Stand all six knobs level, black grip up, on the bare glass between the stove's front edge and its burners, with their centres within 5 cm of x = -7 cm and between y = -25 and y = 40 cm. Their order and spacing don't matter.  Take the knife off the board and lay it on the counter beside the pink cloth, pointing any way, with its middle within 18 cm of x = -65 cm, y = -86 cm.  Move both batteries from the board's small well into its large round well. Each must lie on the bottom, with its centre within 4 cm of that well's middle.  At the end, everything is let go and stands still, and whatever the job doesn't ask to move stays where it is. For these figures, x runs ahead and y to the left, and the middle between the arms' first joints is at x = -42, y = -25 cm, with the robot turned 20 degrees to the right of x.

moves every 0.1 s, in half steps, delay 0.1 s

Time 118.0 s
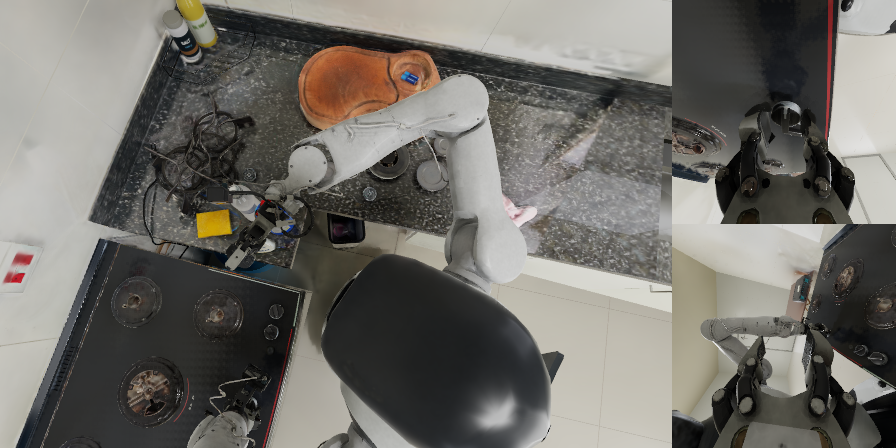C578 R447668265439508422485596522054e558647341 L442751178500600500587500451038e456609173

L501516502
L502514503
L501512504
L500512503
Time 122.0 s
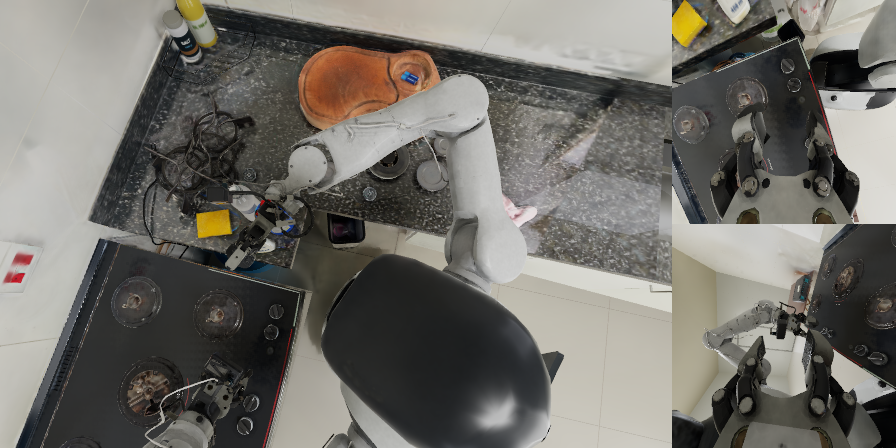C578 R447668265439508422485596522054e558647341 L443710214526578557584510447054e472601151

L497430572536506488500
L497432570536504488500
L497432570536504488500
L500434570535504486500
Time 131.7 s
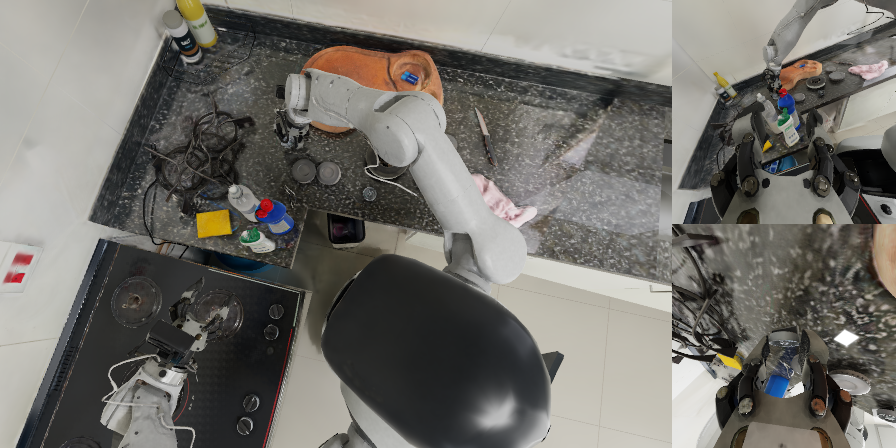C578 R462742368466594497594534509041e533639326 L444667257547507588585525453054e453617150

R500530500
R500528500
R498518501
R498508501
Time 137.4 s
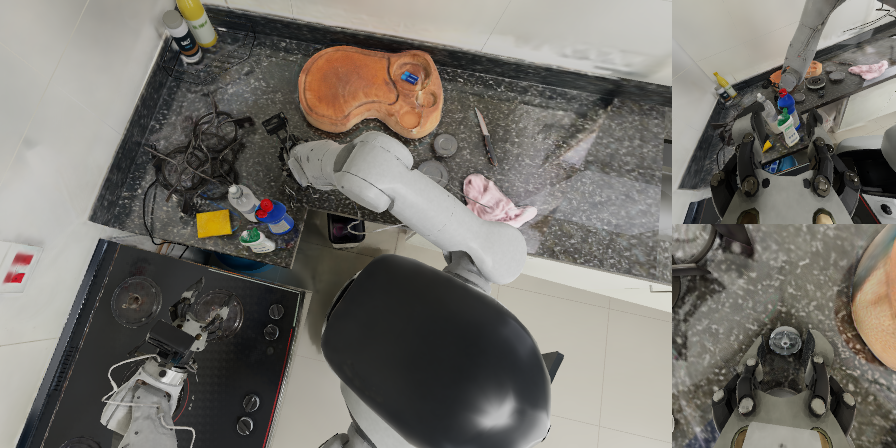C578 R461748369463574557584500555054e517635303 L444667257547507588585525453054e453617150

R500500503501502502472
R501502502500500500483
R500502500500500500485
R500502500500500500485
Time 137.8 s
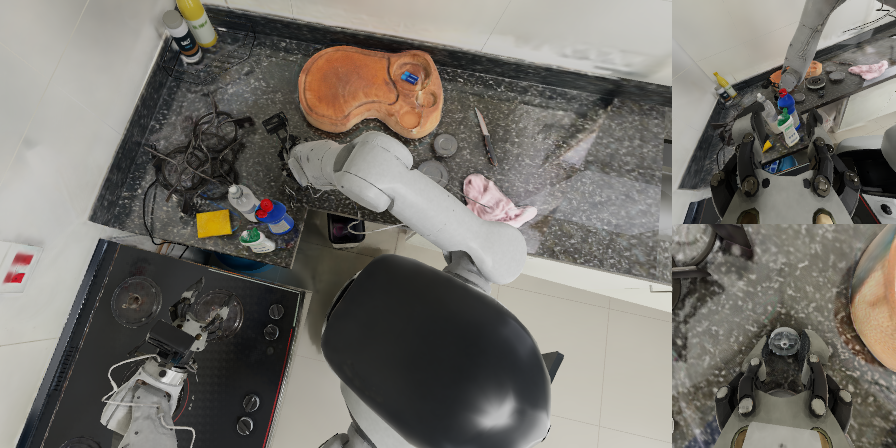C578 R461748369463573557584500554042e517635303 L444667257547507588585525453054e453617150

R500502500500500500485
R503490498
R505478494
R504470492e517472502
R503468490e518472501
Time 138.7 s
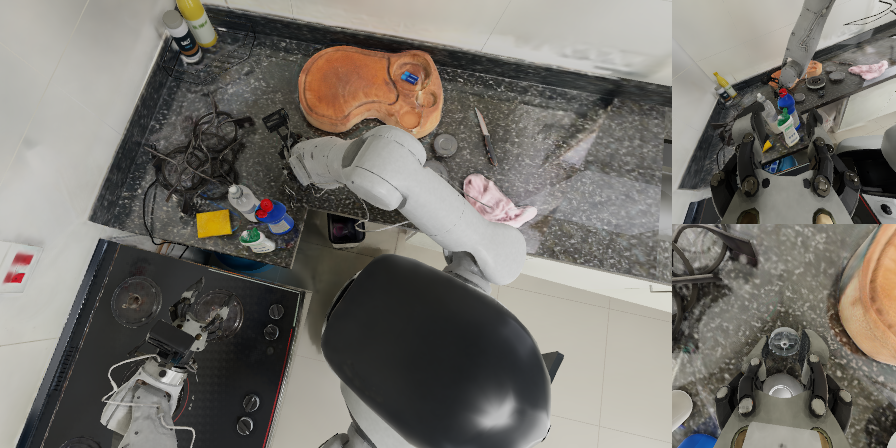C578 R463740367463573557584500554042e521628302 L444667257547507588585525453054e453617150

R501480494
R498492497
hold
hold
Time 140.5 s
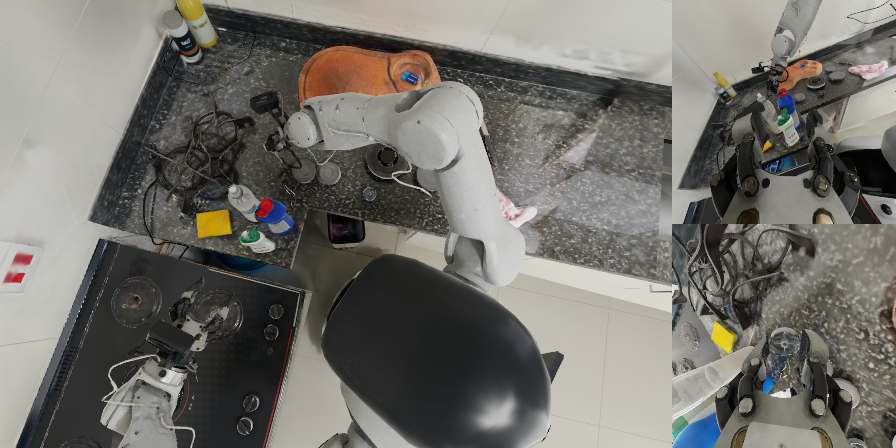C578 R453720356441580514569541560042e543619318 L444667257547507588585525453054e453617150

R502366493473472530490e606506551
R517372500479474528490e600514543
R531386504484476525490e589518536
R533406508490480523490e575520526
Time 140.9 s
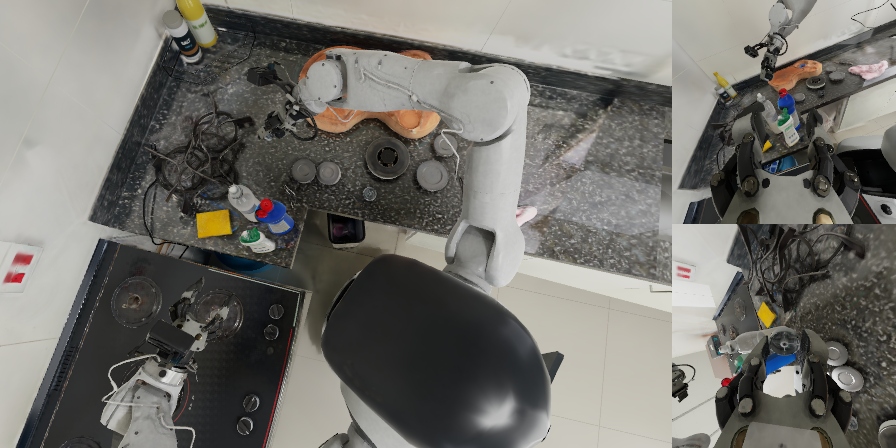C578 R455695353428568485546563562042e563621328 L444667257547507588585525453054e453617150

R530432510495484516490e556518518
R520458507497490510490e533512510
R508480507e515506504
R501494504
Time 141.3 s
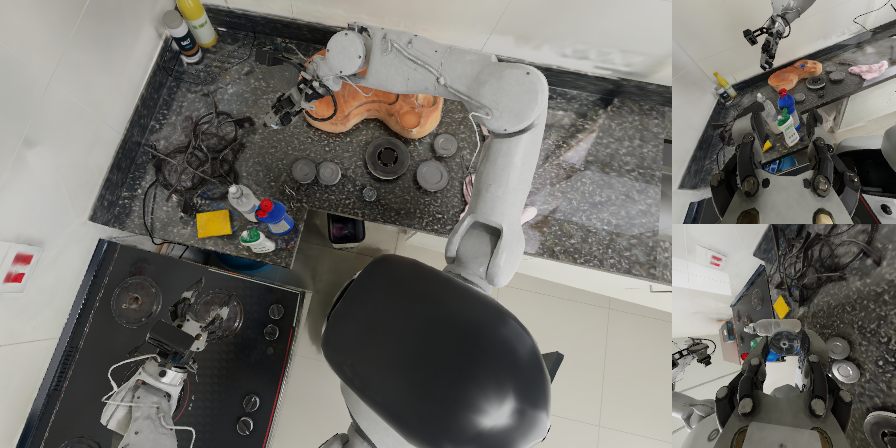C578 R460684354424560475534569563042e573623331 L444667257547507588585525453054e453617150

hold
hold
hold
R479492458493492508490e493500500
R434472345477470522490e468504501
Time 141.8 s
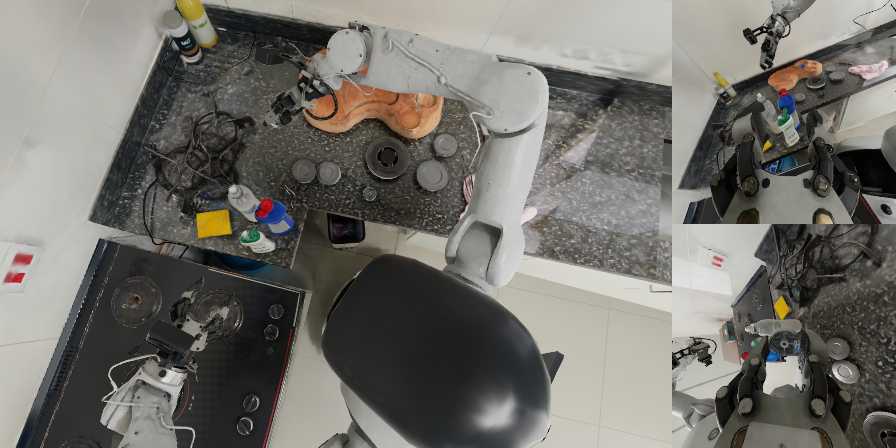C578 R459683353423558474532571563042e572624332 L444667257547507588585525453054e453617150

R404444212453446538490e438508501
R442464293467460522490e454508499
R468450274458458521490e447514500
R479402213434450535490e432522499
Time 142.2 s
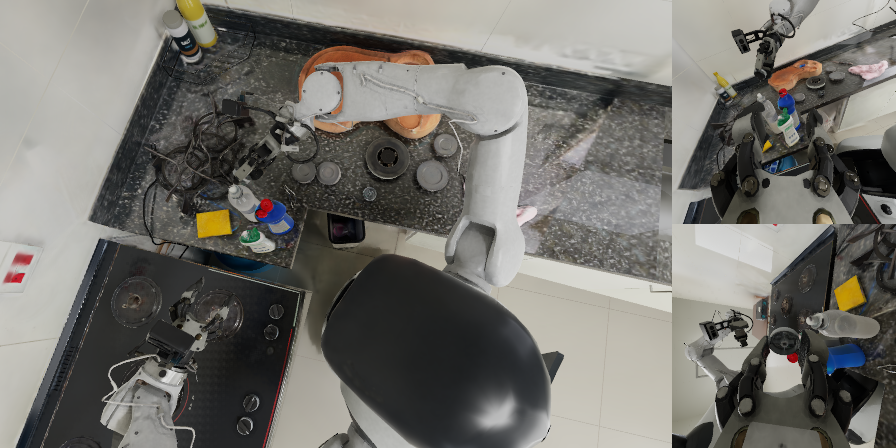C578 R445672310426531441499588547042e564625332 L444667257547507588585525453054e453617150

R501440294456464521490e450514497
R517452360463476510490e462516499
R515442386461482512490e467516500
R515474426481486504490e478508497
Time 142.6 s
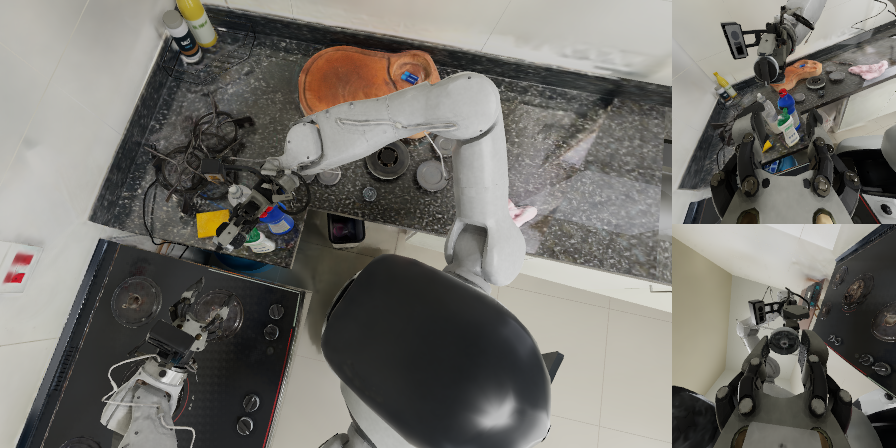C578 R445657271440495420476596511041e555628332 L444667257547507588585525453054e453617150

R502498486
hold
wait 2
L506468515
L513436528
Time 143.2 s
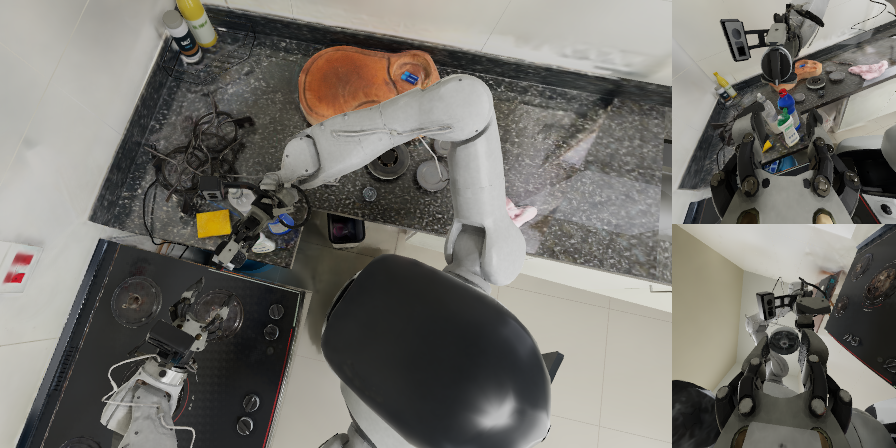C578 R446655265443490418475597505041e553629331 L444666258547507588585524453054e454617151

L521436534
L521454534
L518478527
L513494518
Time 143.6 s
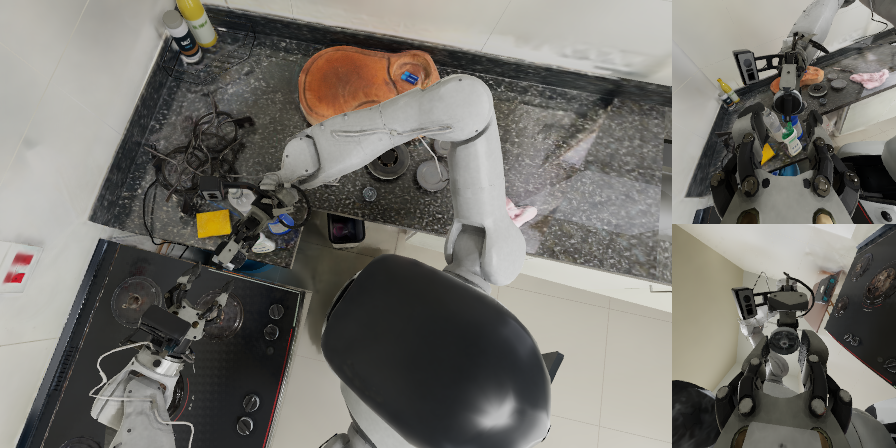C578 R446655265443490418475597505041e553629331 L446655264547507588585525453054e457612153

L508502511
L507502510
L507502510
L507502510
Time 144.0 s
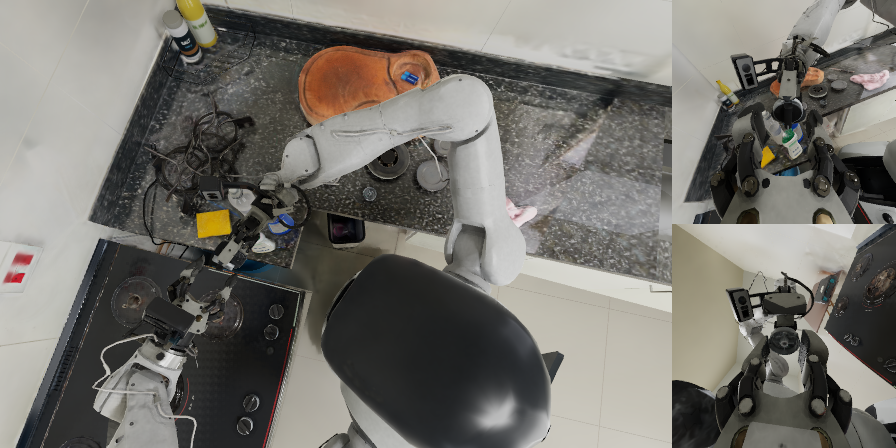C578 R446655265443490418475597505041e553629331 L448655267547507588585525453054e458611155

L507502510
L505502506
L504502502498500501473
L503502500500500500473
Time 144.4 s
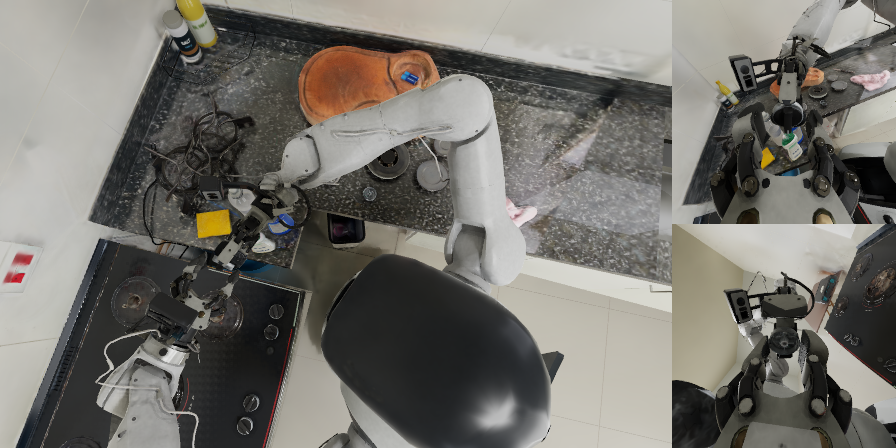C578 R446655265443490418475597505041e553629331 L449655268547507588585525453049e458610157

L501500502500500500483
L500500500500500500488
L500500500500500500489
L500500500500500500489
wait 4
R502502499500500500514
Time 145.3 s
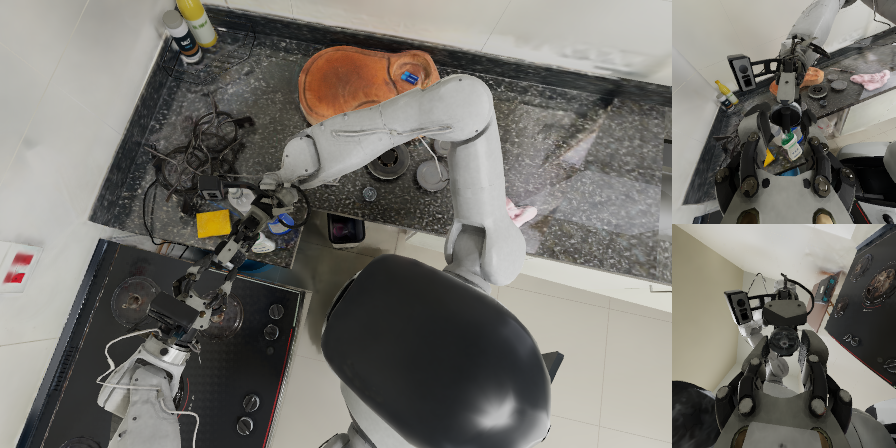C578 R446655265443490418475597505041e553629331 L449655268547508588584525453039e458610157

R502502499500500500514
R500500500500500500510
hold
R497498502
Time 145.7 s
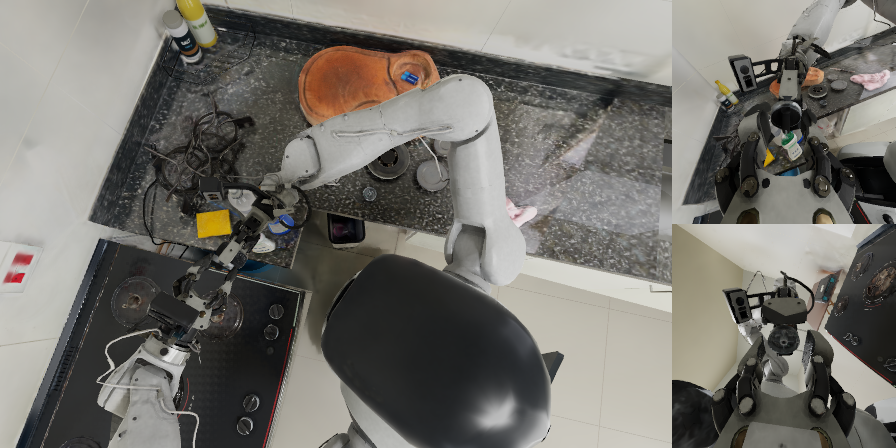C578 R447655265444490418475597506054e553629331 L449655268547508588584525453039e458610156

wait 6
L488502474492498503490
L473504448485498506490
L466502438485496506490
L476524445482496509490
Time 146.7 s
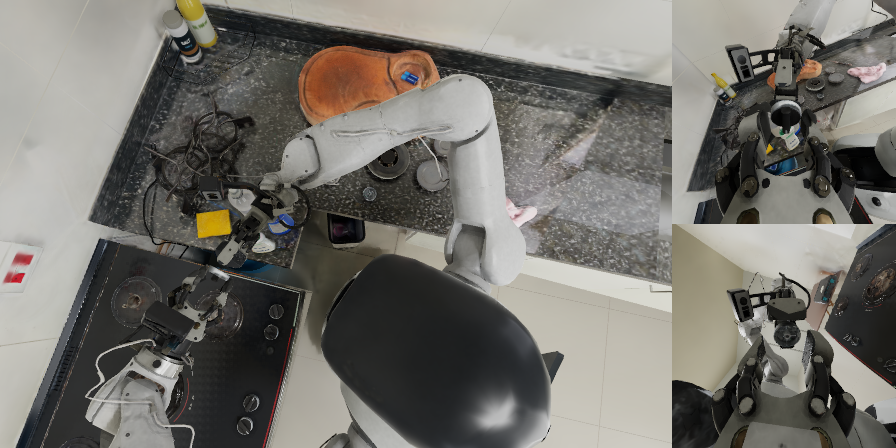C578 R446655265443490418475597506054e553629331 L446656261547515587584523451039e460609153

L490546450477496510490
L498548457479496508490
L502550459477496510490
L503556458474496509490e529474508
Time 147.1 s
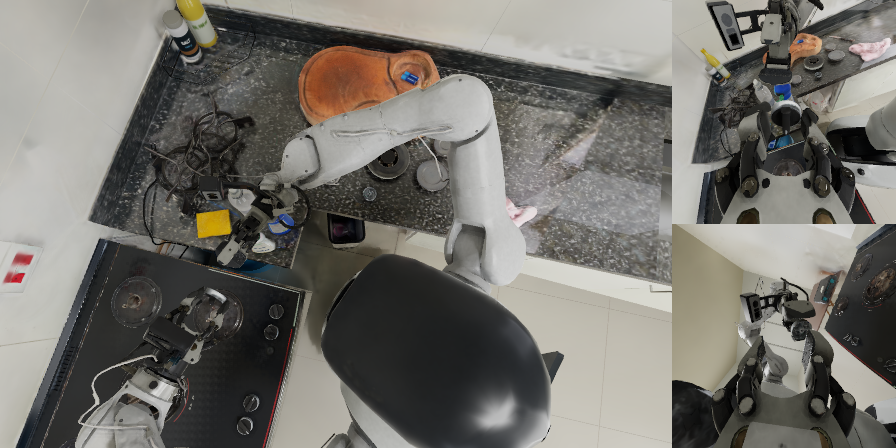C578 R446655265443490418475597506054e553629331 L444665252542532585584522450039e465607148

L503554458476498508490e526474515
L500556457477498510490
L500558457477496510490
L502556459476496508490
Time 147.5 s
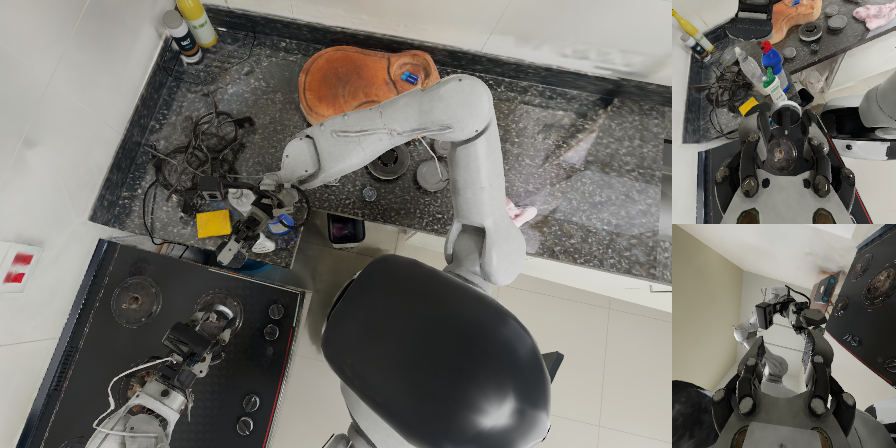C578 R446655265443490418475597506054e553629331 L444677243538549579583519448039e470603150

L503556458476496508490
L502558456474496509490e522478529
L503556458476498508490e520478533
L502558456477498510490
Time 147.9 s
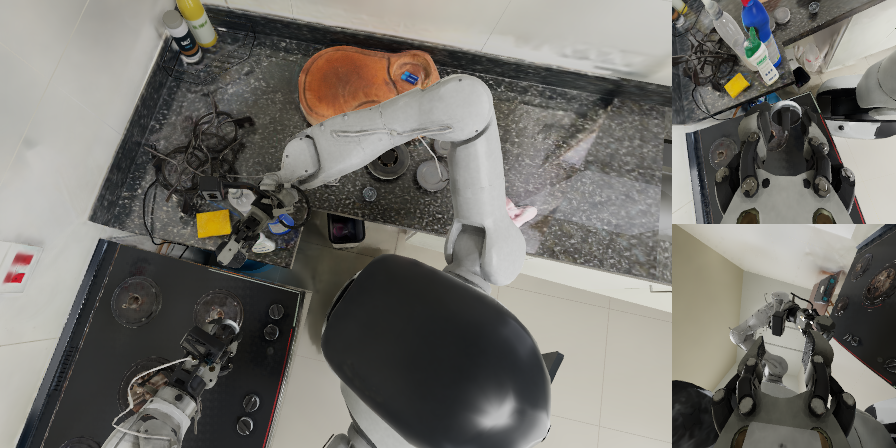C578 R446655265443490418475597506054e553629331 L444688235532564570584515447039e474600153

L502562456474496509490
L503558458476496508490
L503556458476498508490
L504560455474496509490
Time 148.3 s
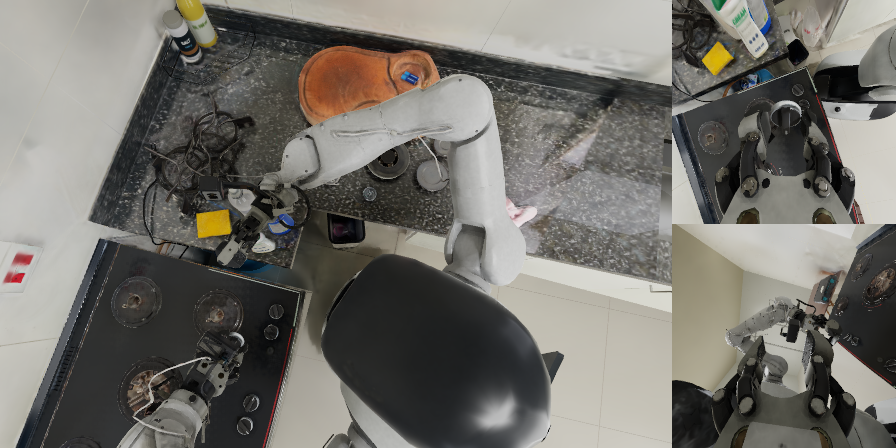C578 R446655265443490418475597506054e553629331 L444700226526577558584512447039e476597159

L505558456476496508490
L506558455476498508490
L504560455476498508490
L505556456475496506490
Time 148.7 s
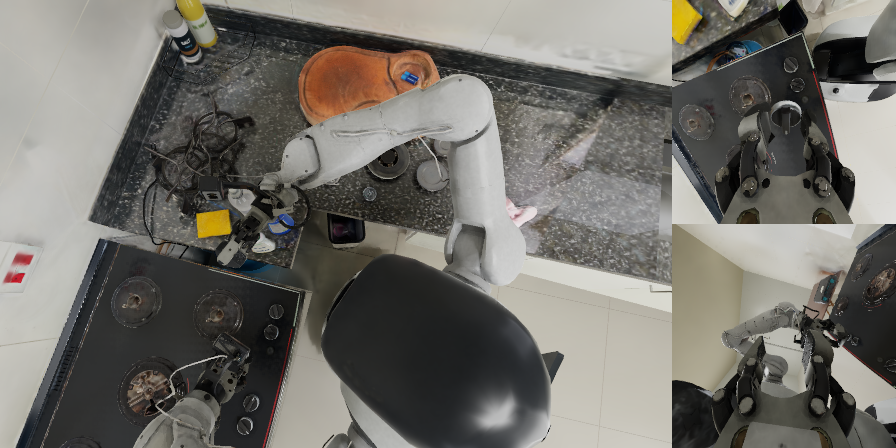C578 R446655265443490418475597506054e553629331 L444712217518588544584509447039e477596165

L506556455475496506490
L506560455476498508490
L508558457476498508490
L508556457476498508490
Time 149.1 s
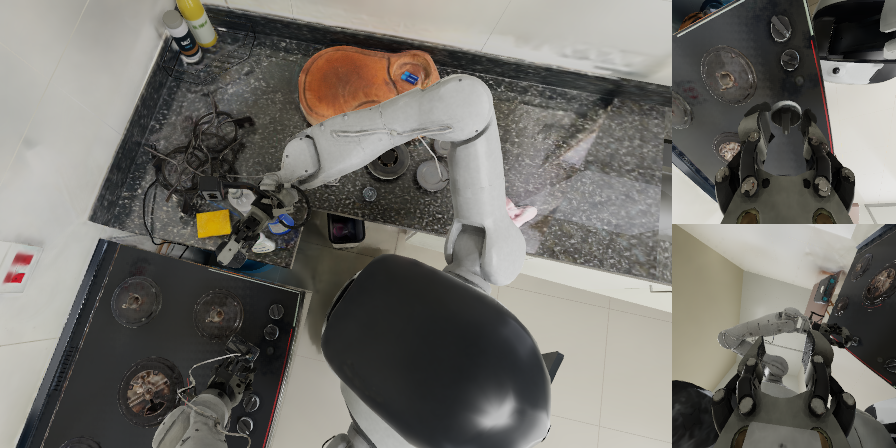C578 R446655265443490418475597506054e553629331 L444724208511595529585506448039e475596174

L506558455476498508490
L508558457475496506490
L510560460476498505490
L508562461478498507490
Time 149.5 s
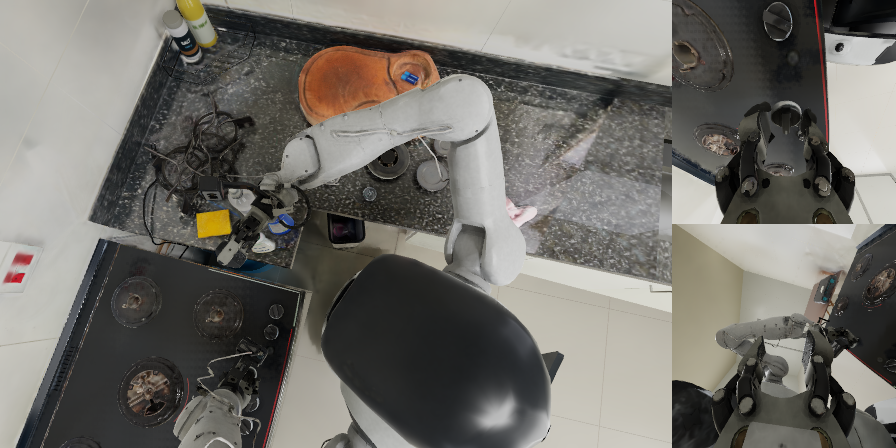C578 R446655265443490418475597506054e553629331 L444736200503599512586503450039e471599183

L509550468482498503490
L509546478488500501490
L503544488494500502490
L504540489494500499490
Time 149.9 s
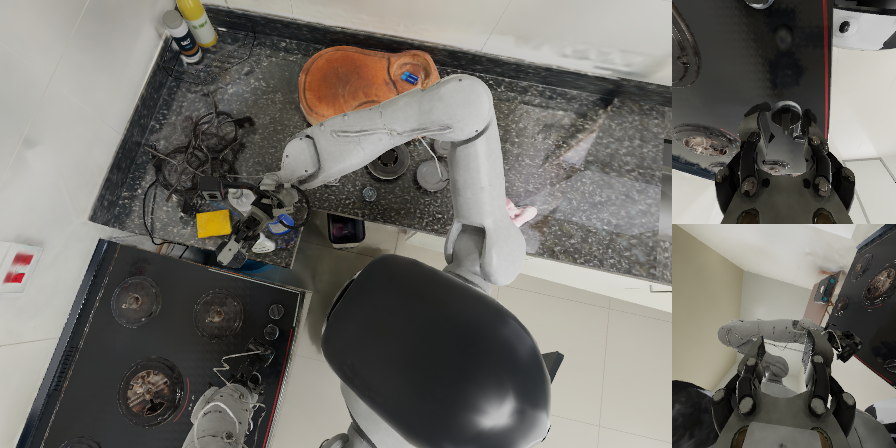C578 R446655265443490418475597506054e553629331 L445746194500600502587501451039e465605190

L502526493
L502522499
L500522500
L502520499
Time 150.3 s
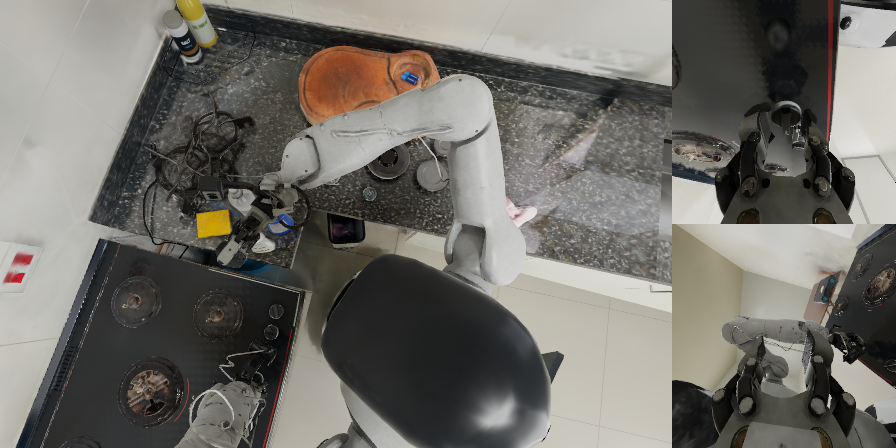C578 R446655265443490418475597506054e553629331 L445751193500600500587500451039e460610193

L500516500
L500512500
L500512500
L500512500
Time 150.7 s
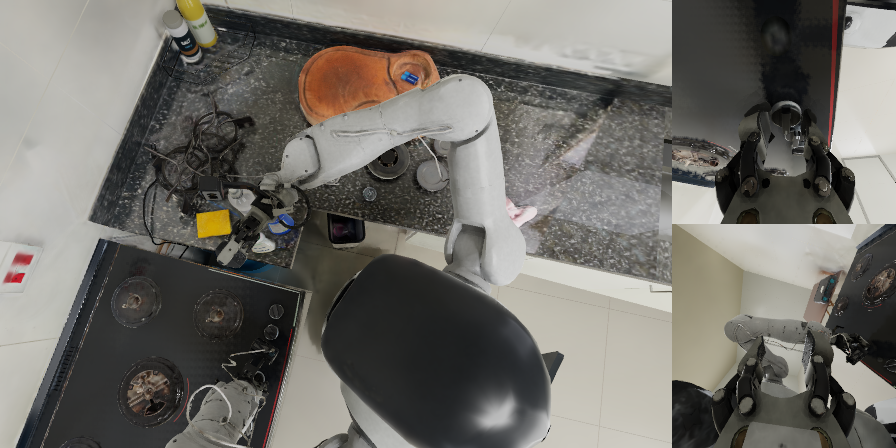C578 R446655265443490418475597506054e553629331 L445754193500600500587500451039e458612194

L500512500
L500510500
L498506501
hold
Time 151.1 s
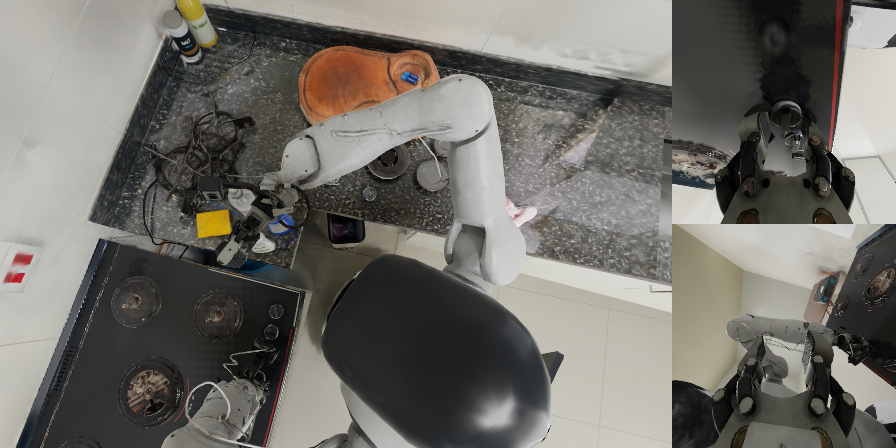C578 R446655265443490418475597506054e553629331 L445756193500600500587500451039e456614194

hold
hold
hold
L500500500498500501517
L500500500498500501517
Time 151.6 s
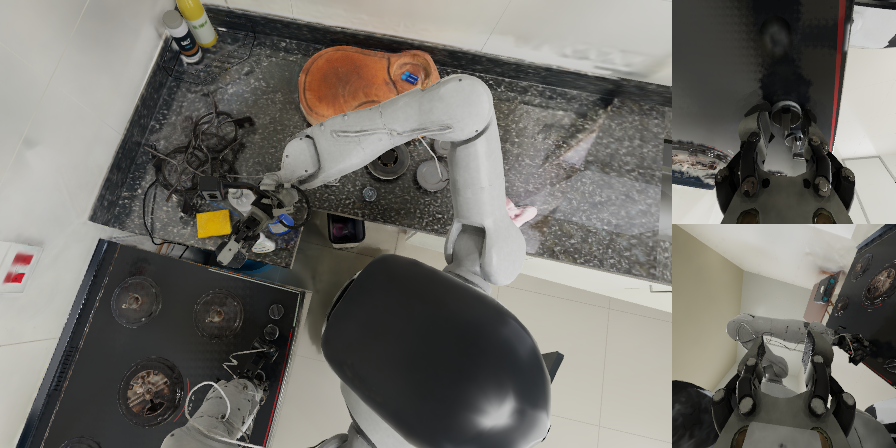C578 R446655265443490418475597506054e553629331 L445757193500600500587500451041e456614194

L503500500500500500512
hold
hold
hold
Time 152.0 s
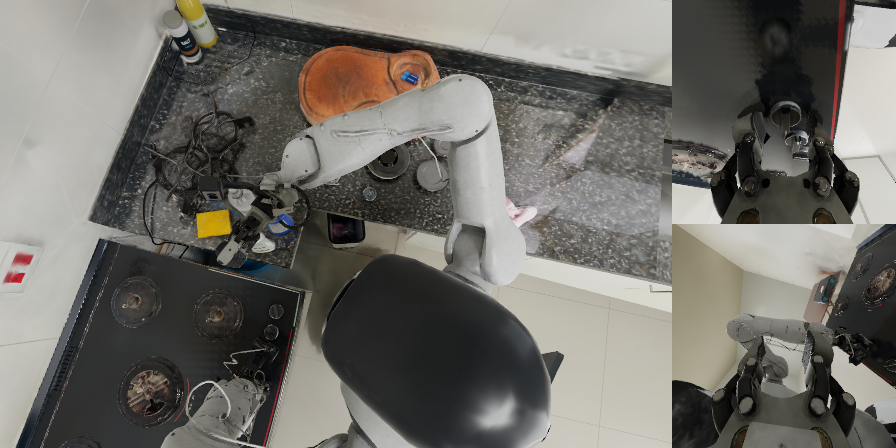C578 R446655265443490418475597506054e553629331 L445757193500600499587500451054e457613194

hold
L500454503502500499500
L498410504
L491404524516502498500
L491418542526504495500
L492426549531502492500
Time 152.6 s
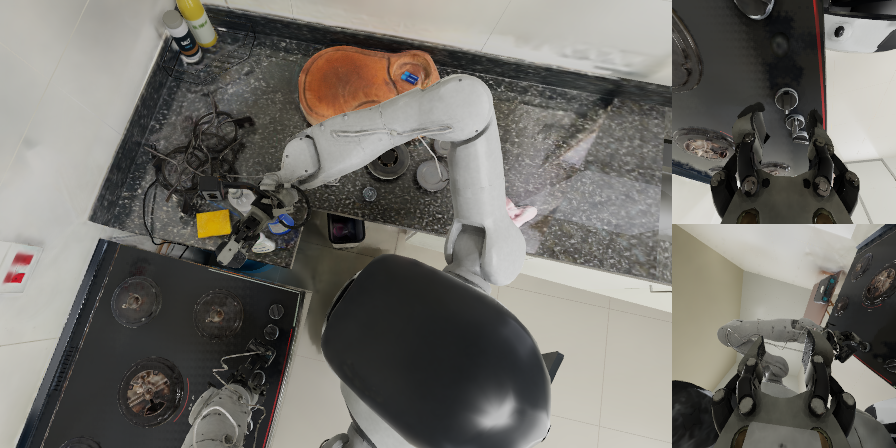C578 R446655265443490418475597506054e553629331 L446742197504600506586500449054e466603187

L492430556534502489500
L488430557536502488500
L488430557534504489500
L489432556534504489500
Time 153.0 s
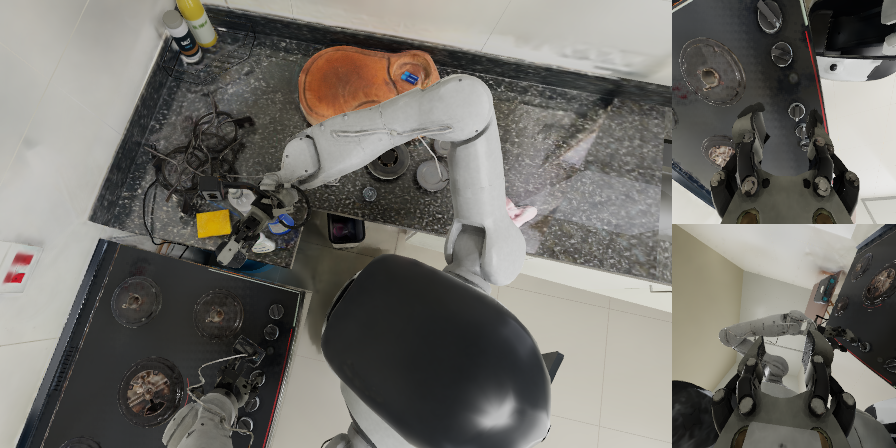C578 R446655265443490418475597506054e553629331 L446727208514594530585504447054e472598174

L489432556536504488500
L489432556536502488500
L491432554533502488500
L494432555533504488500
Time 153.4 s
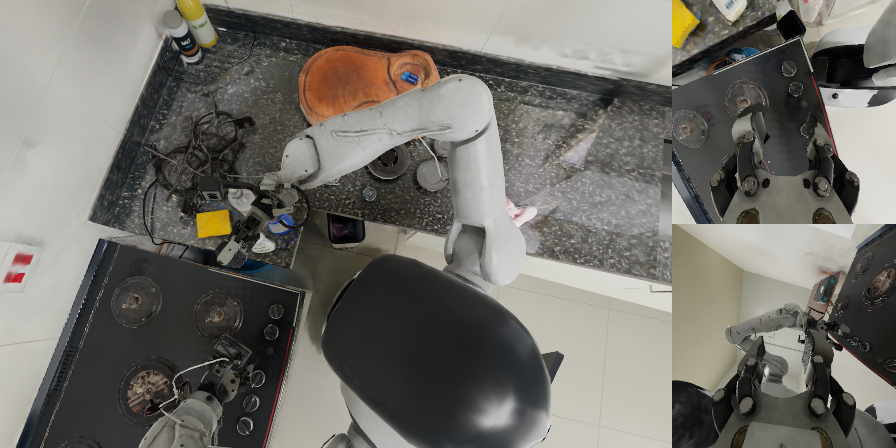C578 R446655265443490418475597506054e553629331 L445713220524582553584510447054e472599163

L492430556534504489500
L492430556536504488500
L492432556536504488500e474528459
L494434555533504488500
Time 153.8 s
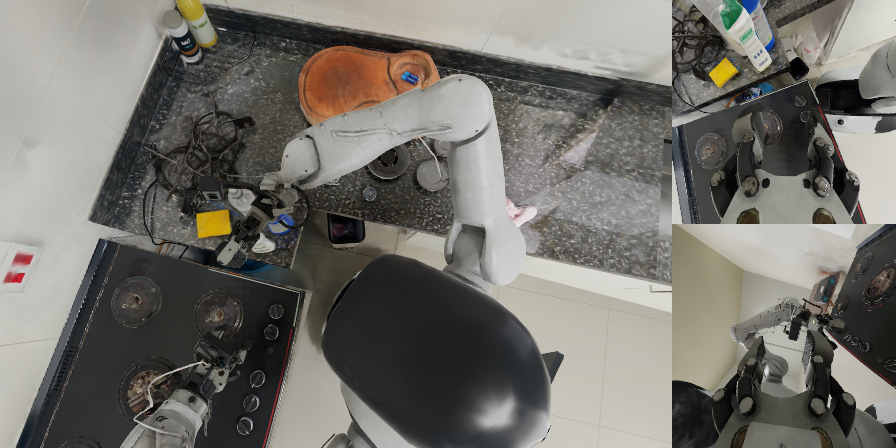C578 R446655265443490418475597506054e553629331 L445699232533563571584515448054e469602155

L496432555535506486500
L496432555535506486500
L495434554533504488500
L495434556535504486500
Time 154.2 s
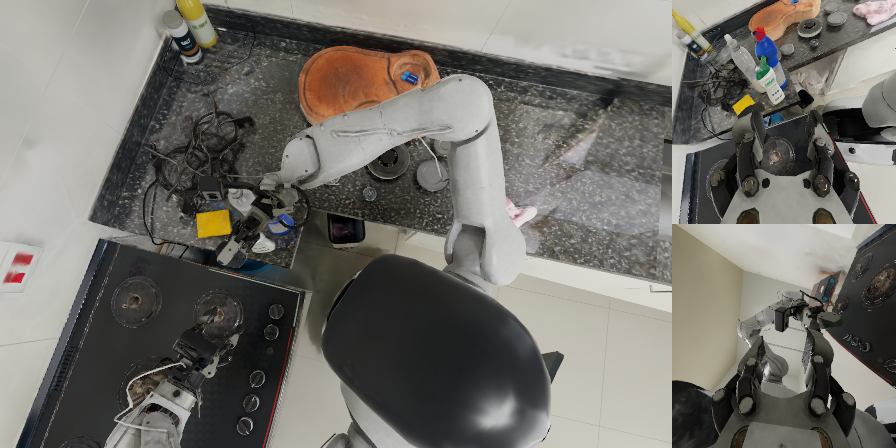C578 R446655265443490418475597506054e553629331 L444684243541540582584520449054e463608150

L496434555535504486500
L495434554535504486500
L495434554535506486500
L496464531520504493500
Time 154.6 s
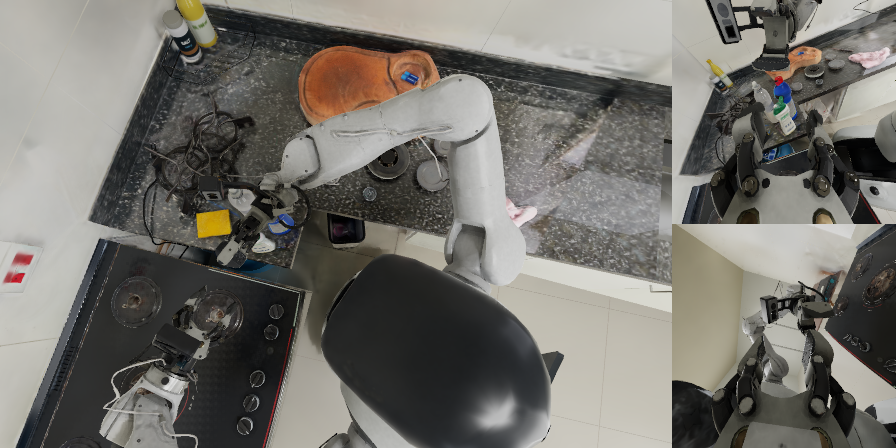C578 R446655265443490418475597506054e553629331 L444670254546513588584524452054e456614151

L497492510
hold
hold
R510514497508498497500e506494498
R536546488526492488500e520476493
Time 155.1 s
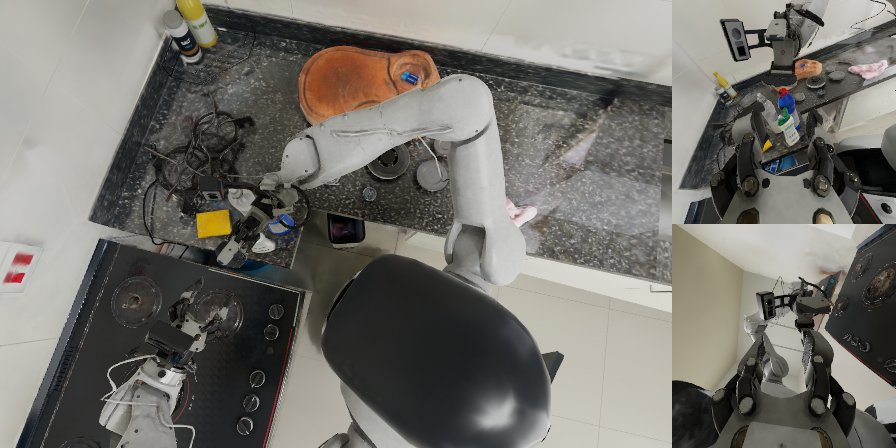C578 R447655265443491418476597507054e553628331 L443667257547507588584525452054e454616152

R569588488548486477500e540456483
R596614508566486471500e558442474
R614626539575490466500e573438468
R620616567575496466500e578442464
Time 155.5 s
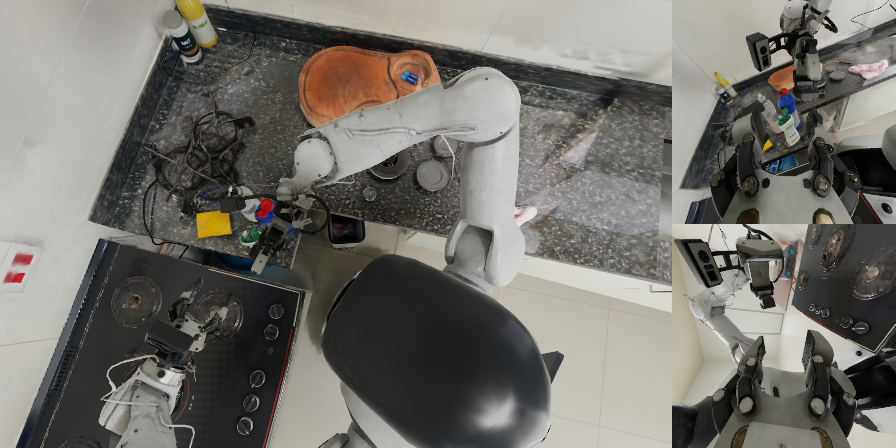C578 R462676265453534418492590542054e561620327 L443667257547507588584525452054e454616152

R612596583566500471500e575454464
R592566576552502479500e563468470
R557536550530504487500e543482480
R523510518511502494500e518492491
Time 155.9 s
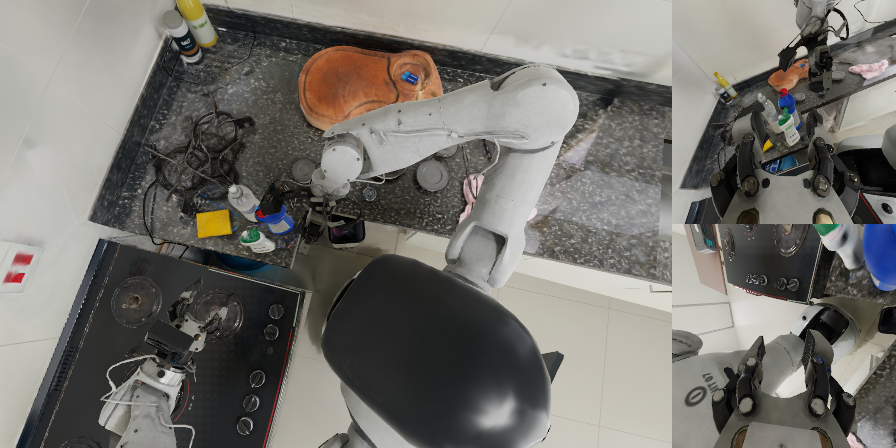C578 R482695280463573442507564576054e574612321 L443667257547507588584525452054e454616152

R508502504
hold
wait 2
R514528519507502492500e497500500
R546598571525510476500e485498496
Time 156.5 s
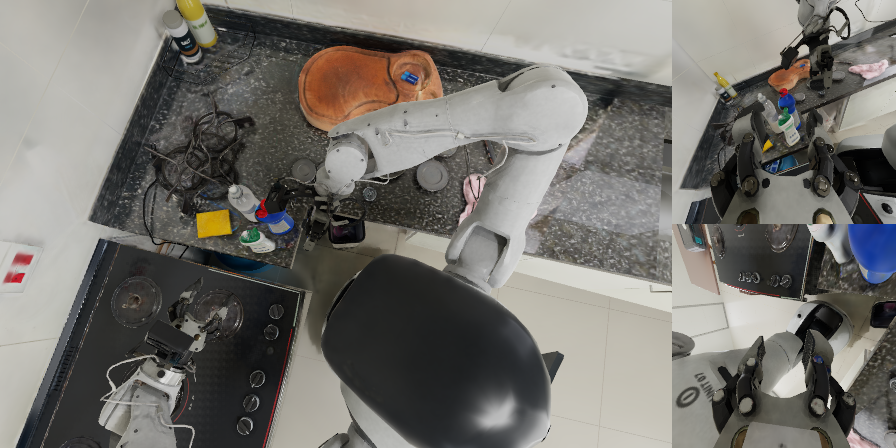C578 R484697283465576446509561579054e575611320 L443667257547507588584525452054e454616152

R596666628544520459500e469496496
R649688666556520448500e460496493
R680662670559514446500e457496492
R671612644550510453500e462498493
